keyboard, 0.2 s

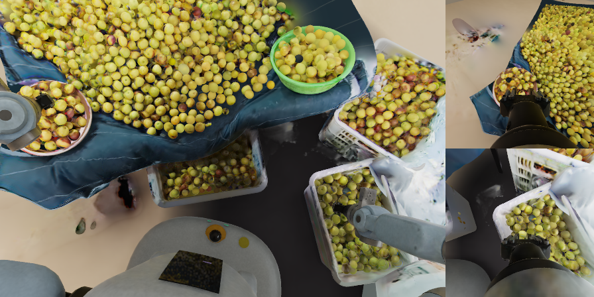R 425 1127 61, 4 98 20, 98 1 -22, 26. L -495 763 309, -33 84 42, 81 3 58, 40. Camera 1357, 0 97 24, 100 0 0

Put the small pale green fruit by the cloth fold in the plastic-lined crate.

R> f1 s1 x4
